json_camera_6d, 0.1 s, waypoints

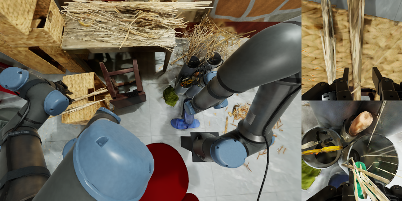R 361 -127 925, 17 -6 98, 98 -10 -17, 20. L -439 -19 698, -4 17 99, -35 -93 14, 37. Camera 1183, 1 -24 -97
{"right": {"position": [0.361, -0.127, 0.925], "rotation": [-0.114, -0.992, -0.045, 0.979, -0.105, -0.175], "gripper": 0.020}, "left": {"position": [-0.439, -0.019, 0.698], "rotation": [-0.937, 0.337, -0.090, -0.348, -0.927, 0.143], "gripper": 0.037}}

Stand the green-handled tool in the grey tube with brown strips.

{"right": {"position": [0.358, -0.128, 0.903], "rotation": [-0.106, -0.993, -0.044, 0.979, -0.096, -0.179], "gripper": 0.000}, "left": {"position": [-0.439, -0.019, 0.698], "rotation": [-0.940, 0.330, -0.088, -0.340, -0.929, 0.145], "gripper": 0.036}}
